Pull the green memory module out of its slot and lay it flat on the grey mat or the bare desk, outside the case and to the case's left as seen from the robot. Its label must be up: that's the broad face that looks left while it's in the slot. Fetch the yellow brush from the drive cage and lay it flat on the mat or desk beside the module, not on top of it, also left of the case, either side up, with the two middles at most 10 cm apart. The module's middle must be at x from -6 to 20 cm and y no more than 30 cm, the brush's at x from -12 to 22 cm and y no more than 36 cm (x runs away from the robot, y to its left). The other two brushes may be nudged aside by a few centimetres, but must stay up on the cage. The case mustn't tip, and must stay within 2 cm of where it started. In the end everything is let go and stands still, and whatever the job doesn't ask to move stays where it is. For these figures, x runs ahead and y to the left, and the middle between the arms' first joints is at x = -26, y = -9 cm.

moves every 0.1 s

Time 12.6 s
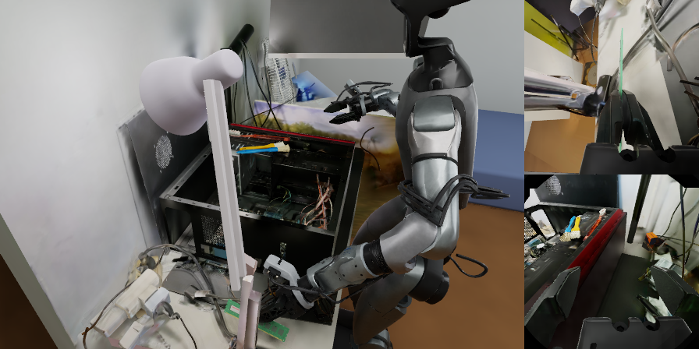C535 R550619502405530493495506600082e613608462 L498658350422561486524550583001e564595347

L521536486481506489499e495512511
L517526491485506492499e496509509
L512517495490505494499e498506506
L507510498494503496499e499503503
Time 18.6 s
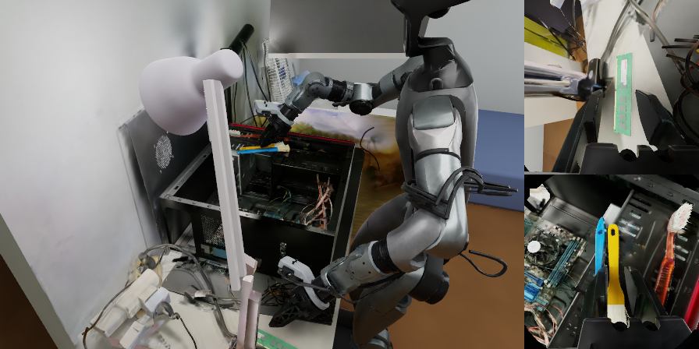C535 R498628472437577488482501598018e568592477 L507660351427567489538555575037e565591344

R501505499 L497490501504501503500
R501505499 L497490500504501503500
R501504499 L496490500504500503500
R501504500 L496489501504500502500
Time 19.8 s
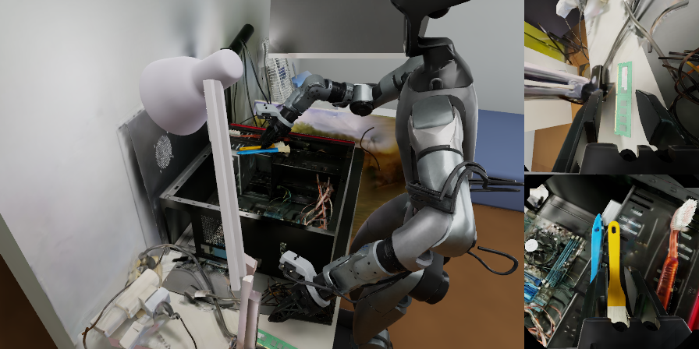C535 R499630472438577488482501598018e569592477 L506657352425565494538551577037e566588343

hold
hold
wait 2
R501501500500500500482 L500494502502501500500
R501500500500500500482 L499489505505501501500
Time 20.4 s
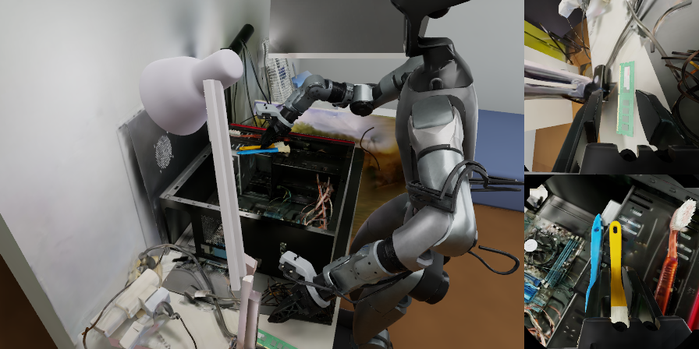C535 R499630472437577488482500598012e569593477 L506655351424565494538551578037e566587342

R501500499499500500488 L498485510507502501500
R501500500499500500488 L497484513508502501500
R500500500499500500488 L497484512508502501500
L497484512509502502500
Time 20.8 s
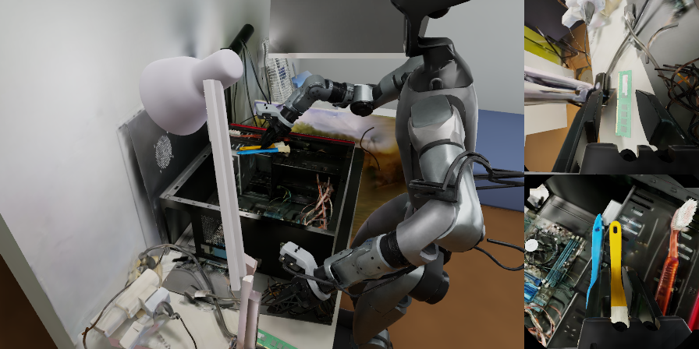C535 R499630472437577488482501598012e569593477 L506650353424565501539545580037e566583341

L498489509506502501500
R500499501 L497488509506502502500
R500497501 L498487510507502501500
R500496501 L498484511509502502500
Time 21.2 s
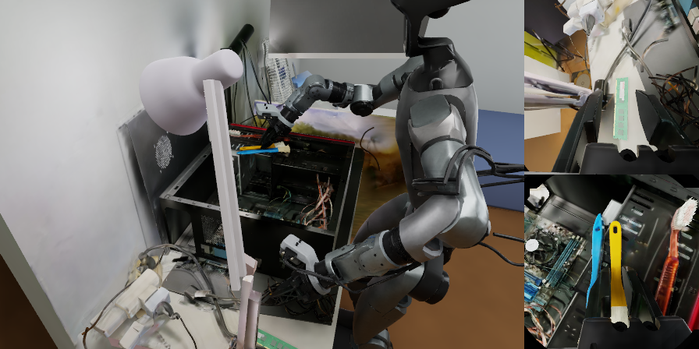C535 R499630472438577488482501598012e569593477 L505646355423564506540540582037e566580340

R500495501 L497483512509503502500
R499493501 L496483512510503502500
R498493501 L497488509507502502500
R497493500 L497488509507501502500
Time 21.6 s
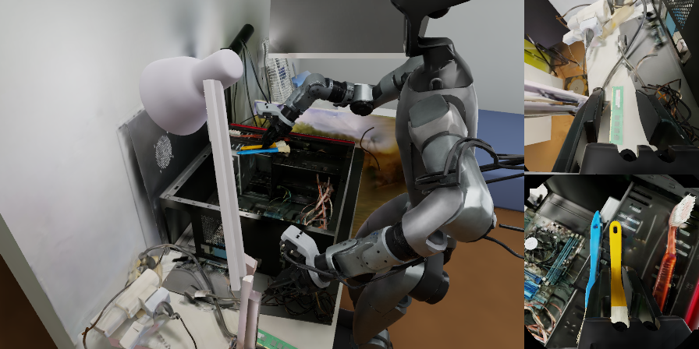C535 R500630473439578488483501598012e569592477 L504642358422561514541534585037e566576339

R497491499 L498487510507502501500
R496490499 L498484511508503501500
R496489500 L497483512509502502500
R496490500 L496482512510502502500
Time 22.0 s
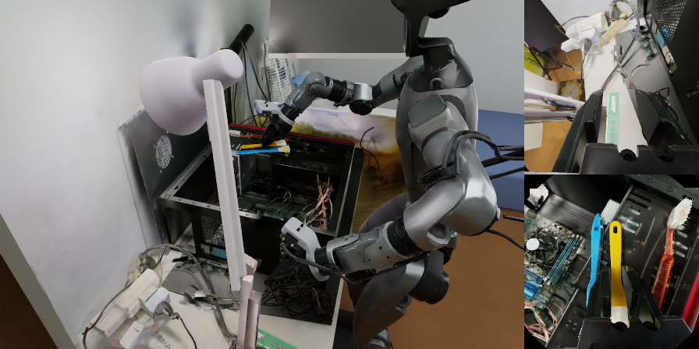C535 R500628473439578488483501598012e568592477 L504637361422559520543528586037e565572339

R497491500 L497487509507502502500
R497485499 L496480514511503503500
R496478499 L496473520516504503500
R496474491493497504490 L495466525520505504500
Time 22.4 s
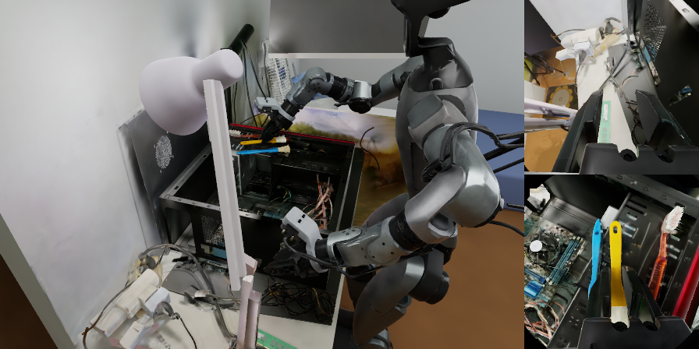C535 R499624473438578488482502598012e568591478 L504631365422555530546517587037e565569339

R497474483486495505490 L492463528522505505500
R497474478480493506490 L492464529522505505500
R497474477479493506490 L493466529522506505500
R496474477479493507490 L495468529522506504500
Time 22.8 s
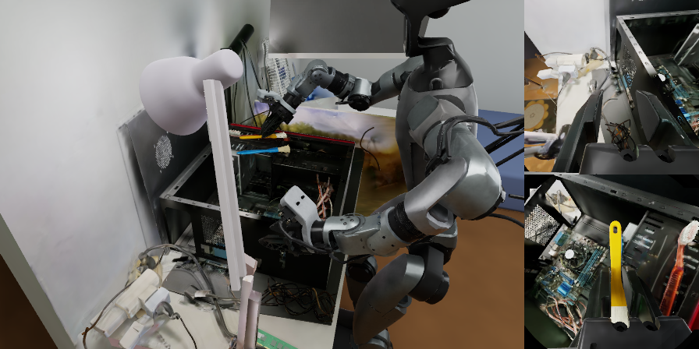C535 R499618467437571470476519595012e568589479 L502621373422544545551501586037e564566339

R496475478478493507490 L496471528521505503500
R496475479478493507490 L497473528521505502500
R497476480478494507490 L497474528521505501500
R498476480478494507490 L499477528521506499500
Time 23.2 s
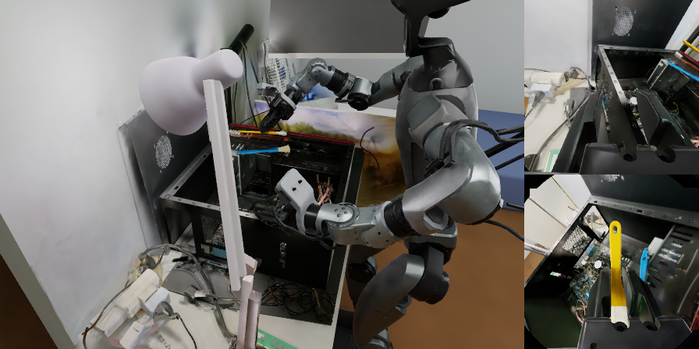C535 R499610459436555446467543584012e568590479 L500610384425526561558480579037e564568339

R498476479478493507490 L500481528521506498500
R498476479478493507490 L500481527521506497500
R498477479478493507490 L501483527520506496500
R498476479477493507490 L502483527520507495500
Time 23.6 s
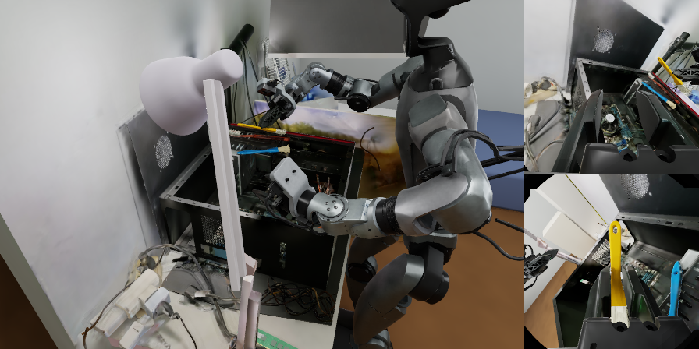C535 R498604453438538432459558570012e568590478 L499604392429513569562464570037e564572339

R498476480477493506490 L502482528520507495500
R498476480478493506490 L502482529520508495500
R498475480478493507490 L502482529520508495500
R498474480478494508490 L501482529520508495500e497530508
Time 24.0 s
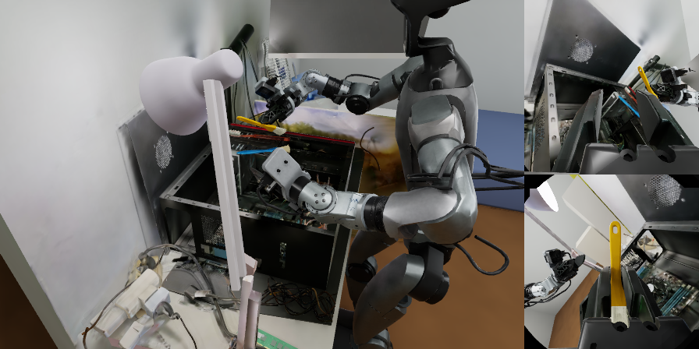C535 R498598445442512419450573546012e566591475 L498596403436496577565445552037e562579341

R498474480478494507490 L502482529519508495500e497531510
R499473480478493507490 L501480530519508496500
R499473480478493507490 L499478529518507497500
R499473480478493507490 L500480530519508496500
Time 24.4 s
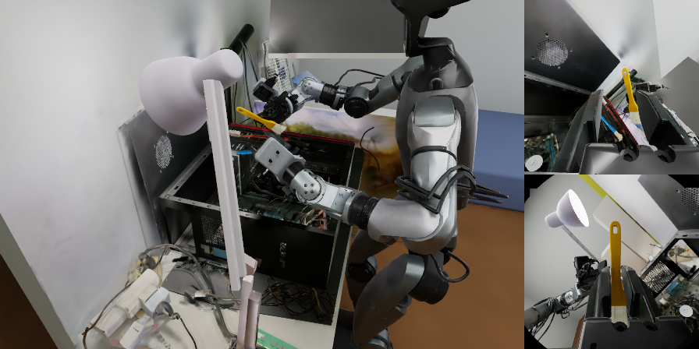C535 R498591439448490415444579525012e565592472 L498589412441482579567434534037e560588344

R499473480478493507490 L500480530519508496500
R499473480478494507490 L500479531519508496500e490532528
R499473479478494507490 L500478532519508496500e491532532
R500480486485496505490 L501485521511505498500
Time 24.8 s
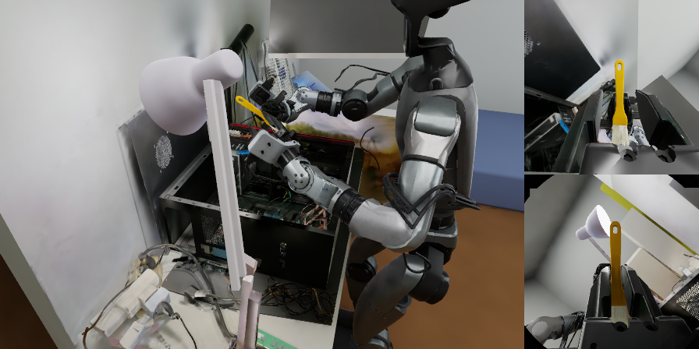C535 R498584432455465418438578500012e562592466 L497582422446465577564423510037e556599353

R500488494493498503490 L501491510503503501500
R500493499498499502490 L502497503
R500495498 L502495503
R500495498 L502494502
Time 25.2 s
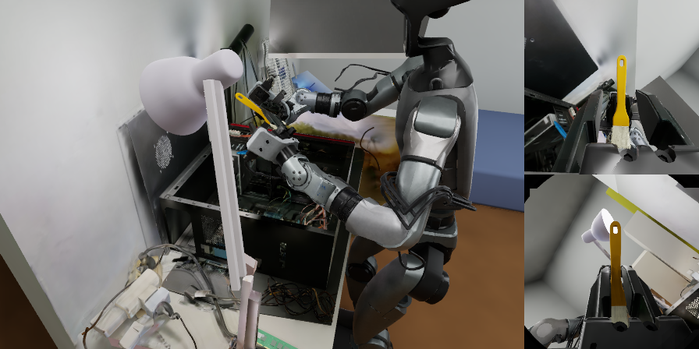C535 R498582431457459420437577495012e561592465 L497581424447464577563423508037e555600355

R500495498 L502494502
R500495498 L502495502
R500497498 L502496502
L502497502
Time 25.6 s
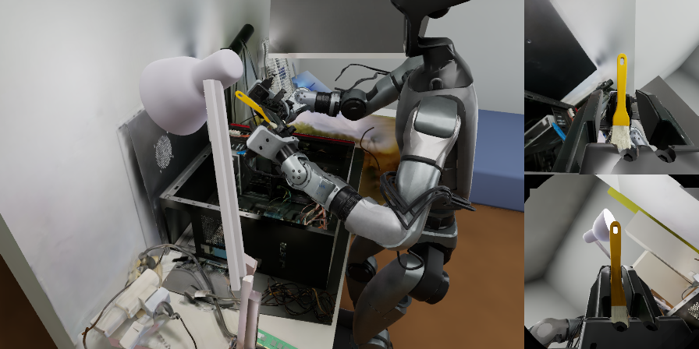C535 R498581430458459419436577494012e561592465 L497580424448464577564423507037e554600355

L502498501
hold
hold
hold
hold
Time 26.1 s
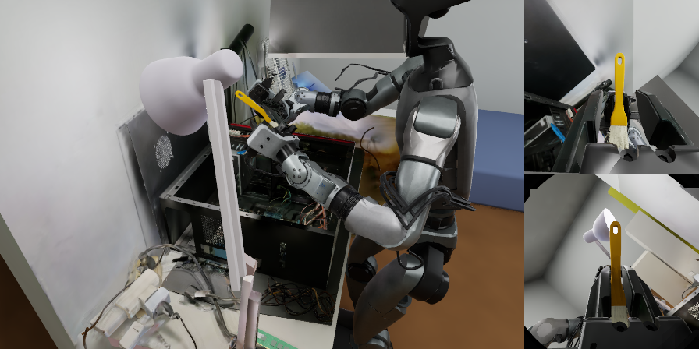C535 R498581430458459419436576494012e560592465 L498580425448463577565424507037e554600355

L497499503500499500490
L496497505500499500490
L495497507500500500494
L494499506e498508511
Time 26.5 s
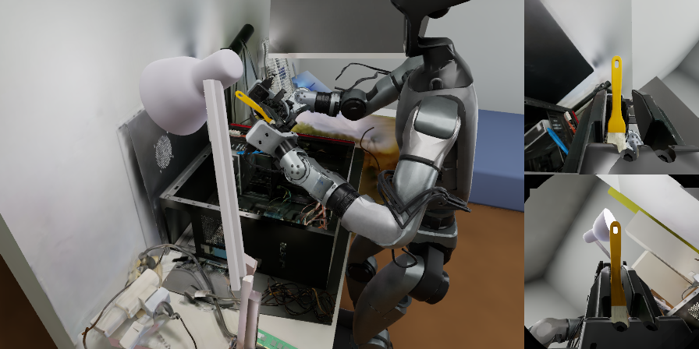C535 R498581430458459419436576494012e560591465 L497578426448462577565425506028e553601357

L495500506e499509512
L495499505
L495499504
L496499504
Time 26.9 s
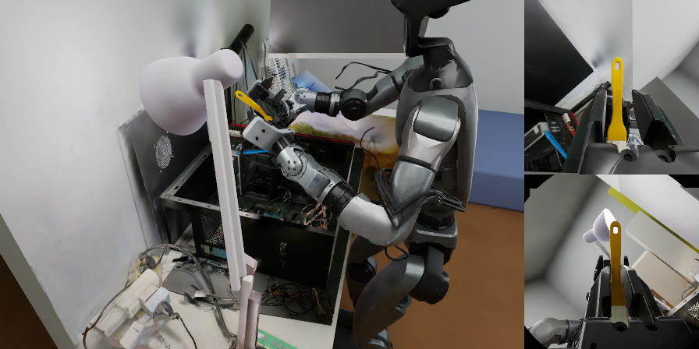C535 R498581430458459419436576494012e560592465 L495577428449462577565424506028e552603361

L496500504
L497500504e501507510
L497501505e501508512
L496499504
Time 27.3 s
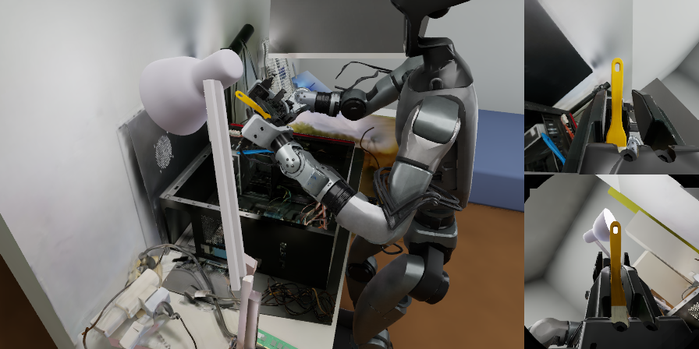C535 R498581430458459419436576494012e560592465 L494576430449462577565424506028e552605363

L496499504
L496499504
L497499505
L497500505e499505510
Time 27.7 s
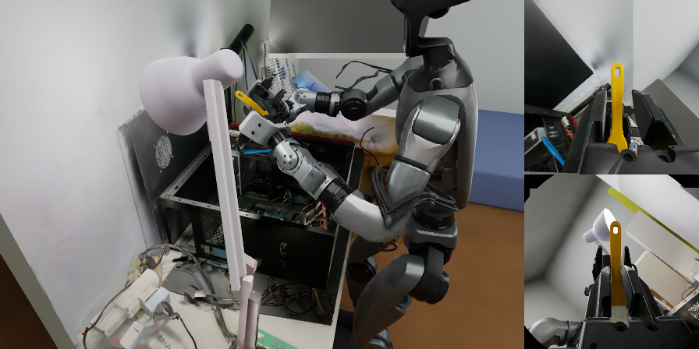C535 R498581430458459419436577494012e560592465 L493575431448462577565424506028e551605365

L497500506e500505511
L497500504
L498500502
L499501502
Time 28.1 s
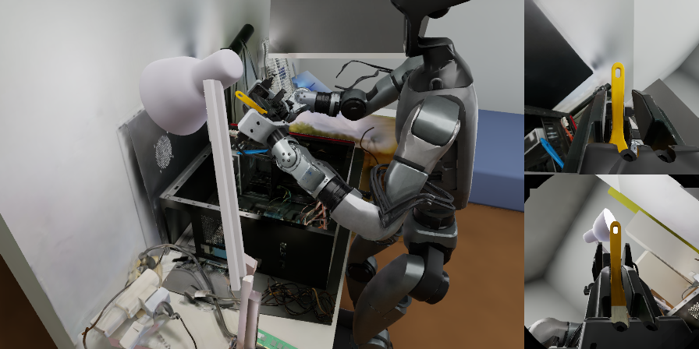C535 R498581430458459419436577494012e560592465 L493575432448462577565424507028e551606367

hold
hold
hold
hold
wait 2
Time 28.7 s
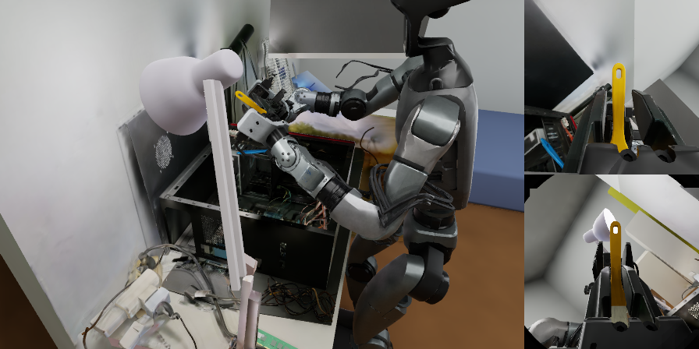C535 R498581430458459419436577494012e560592465 L492575432448463577565424507028e551606367

L501501501500500499472
L501500500500500499472
L501499500500500500485
L502499500500500500487
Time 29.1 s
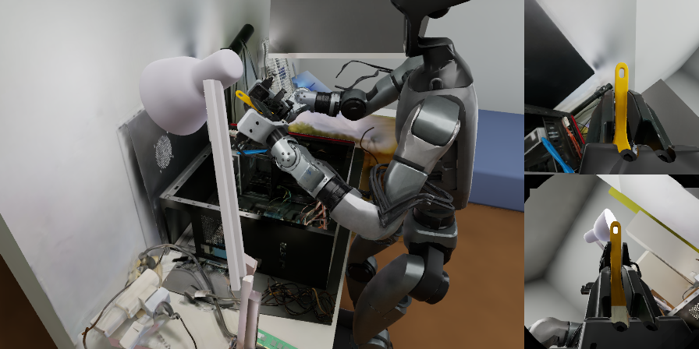C535 R498580430458458419436576494012e560591465 L492575432447463577564424508013e551606367

L501499500500500500488
L501499500500500500488
hold
hold
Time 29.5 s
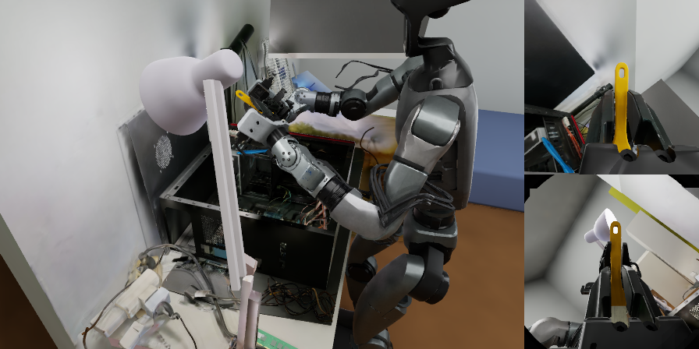C535 R498580430458458419436576493012e560592465 L492575432447464577564424508013e551606367

hold
hold
R500501500500501500521
R500500500500501500521
R500500501500500501516
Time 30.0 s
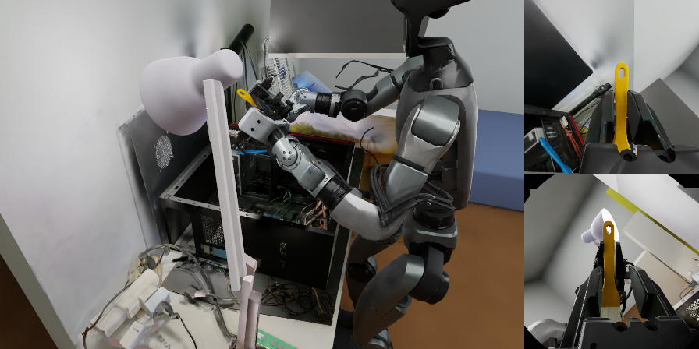C535 R498581430457459419436577495030e561592465 L493575432448463577565424507013e551606367

R502497501 L498502499
L498502499
L498502499
L498502499
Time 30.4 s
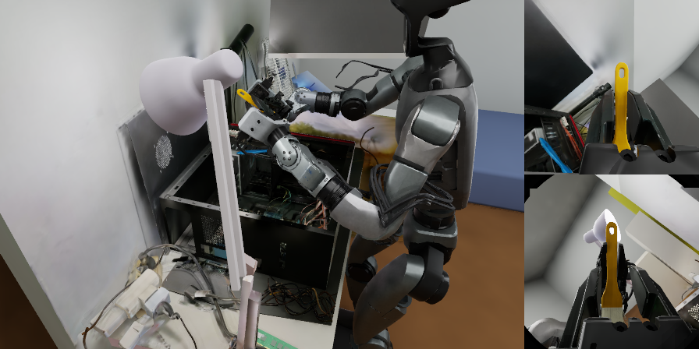C535 R498580430458458420435576494031e561592465 L493575432448463577565424507013e551606367

R502498502500500500508 L500499494499498500490
R504496504500500500508 L502495490498497501490
R505493505500500500505 L504490486498497502490
R505491506 L505487485498497503490
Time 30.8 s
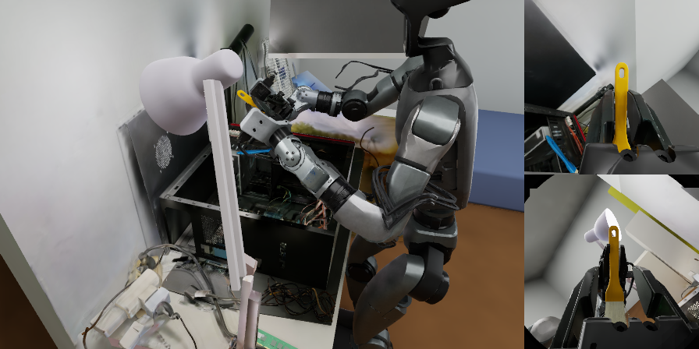C535 R499580431458459419436576495039e561592466 L493574430446465576564424511013e552606365

R505491505 L505487485498497503490
R504493504 L504490490498498502490e505502499
R507490507 L505488486495494504490e506502498
R510486511 L506487482492490507490
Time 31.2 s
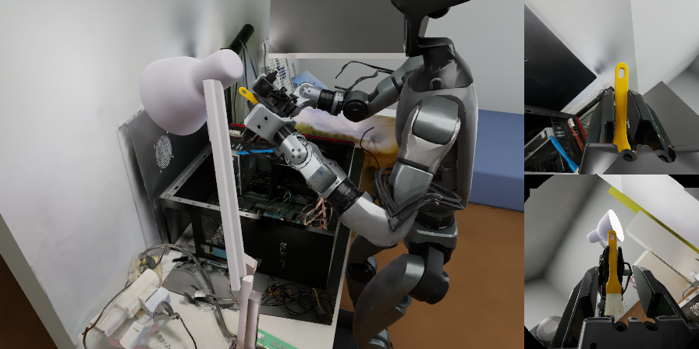C535 R501577433458459419436576495039e563593467 L495571424443467575565426517013e554605363

R512481514 L507484477488486510490
R513480514 L507482477487486511490
R514480514 L507482476487485511490
R514481514 L507482476488485511490
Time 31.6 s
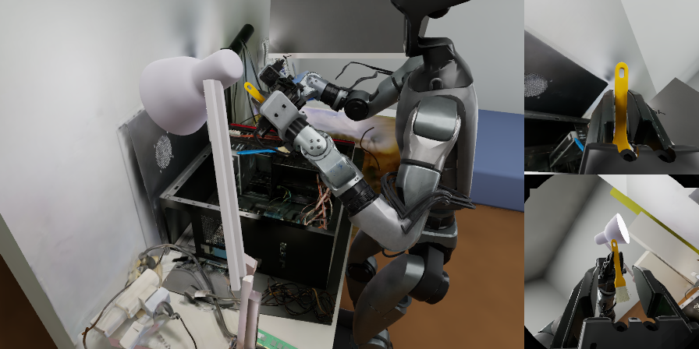C535 R504572437458459419436576495039e565594470 L497567418436471571568436535013e556603358

R515480514 L507483475488485510490
R514481514 L506482475488485510490
R515481514 L506482475487485510490
R514482514 L507483475488485510490
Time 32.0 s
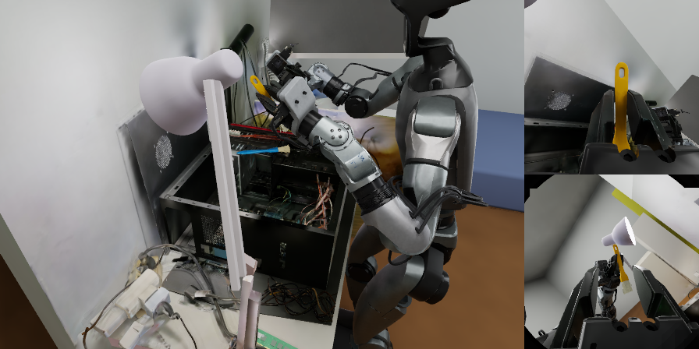C535 R510565442458459419436576495039e566594472 L499561408426474562566451557013e559599352

R510487510 L504488483492490507490
R505493505e503498506 L502493491496494504490
R502497502 L499498497498497502490
R501498501 L500499498
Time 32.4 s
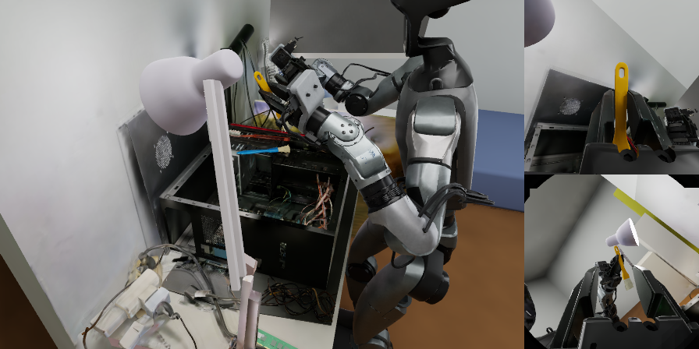C535 R512563444458459419435576495039e567593474 L500558406424473559564456563013e561598350

L499500498
L499500498
hold
hold
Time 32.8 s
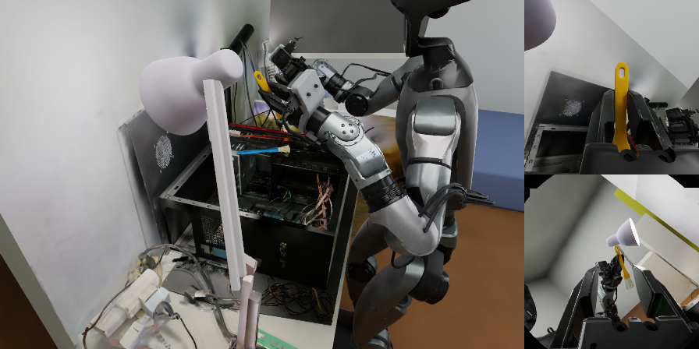C535 R512563444458458419435576494039e567593474 L500558405423473558564457564013e561598350

hold
hold
hold
L497502499e500500500
L490508494499497499490e501501500
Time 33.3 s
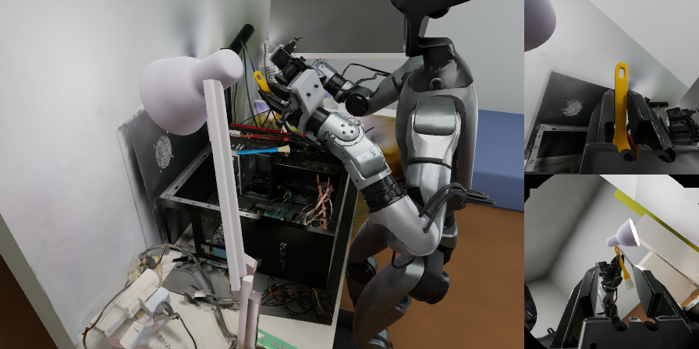C535 R512563444458458419435576494039e567593474 L500558405423473558564458565013e561598350

L479518488497494497490e502502501
L469531481495491494490e504503501
L462544474492488492490e505505502
L459560469488486489490e507506502
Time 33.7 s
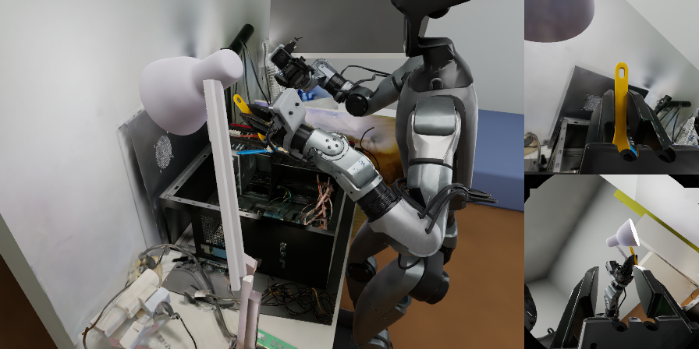C535 R512563444458458419435576494039e567593474 L490569398416483551553459574013e562599350

L461574465484486487490e507506503
L467588462481487484490e508506503
L476600459478489481490e509506503
L488609457476492478490e509506503
